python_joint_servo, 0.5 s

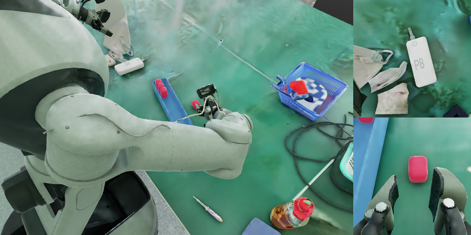R joints -17 -62 -28 -50 -36 -35 -31, 475 -54 70, 16 89 -44, 98 -18 -1, 37. L joints 103 -68 -136 -113 33 -49 -66, 351 445 247, 74 -31 -59, -39 -92 0, 121. Camera 3 -475 847, 36 45 -82, 78 -62 0
right.servo_j([-0.297, -1.091, -0.493, -0.875, -0.636, -0.608, -0.549])
right.gripper.move(0.037)
left.servo_j([1.790, -1.190, -2.372, -1.971, 0.570, -0.856, -1.160])
left.gripper.move(0.121)

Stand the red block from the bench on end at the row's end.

right.servo_j([-0.318, -1.143, -0.504, -0.769, -0.660, -0.649, -0.581])
right.gripper.move(0.036)
